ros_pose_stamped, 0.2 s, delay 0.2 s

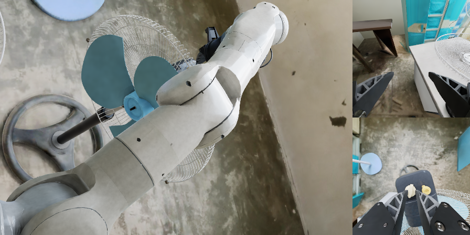R 355 -688 323, 5 -9 -99, -99 -14 -3, 19. L 459 318 120, 80 -19 -57, -25 -97 -3, 82. Camera -20 4 1150, 23 -57 -79, -16 -82 55
right_pose: {position: {x: 0.3548, y: -0.6882, z: 0.3235}, orientation: {x: 0.753, y: -0.656, z: 0.049, w: 0.020}}
right_gripper: {position: 0.0194}
left_pose: {position: {x: 0.4592, y: 0.3181, z: 0.1203}, orientation: {x: 0.879, y: -0.118, z: 0.460, w: 0.048}}
left_gripper: {position: 0.0824}

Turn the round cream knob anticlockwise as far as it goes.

right_pose: {position: {x: 0.3527, y: -0.6801, z: 0.4064}, orientation: {x: 0.681, y: -0.730, z: 0.057, w: 0.014}}
right_gripper: {position: 0.0740}
